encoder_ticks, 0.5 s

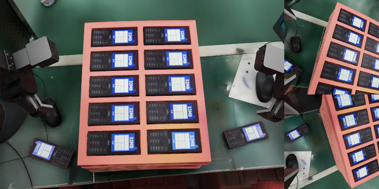R joints -22 -72 29 -135 -19 65 54, 375 -274 268, 18 30 -94, 94 -33 8, 107. L joints -29 56 -35 -126 -10 64 -76, 423 239 270, 17 -32 -93, -96 -26 -8, 107. Camera 159 27 914, 34 -2 -94, -7 -100 0
1801,1225,2377,513,1830,2792,2661,107,1720,2688,1653,614,1929,2776,1180,107

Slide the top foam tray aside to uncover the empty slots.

1472,1355,2720,689,2125,2667,2984,107,1495,2625,1419,764,1826,2624,1013,107
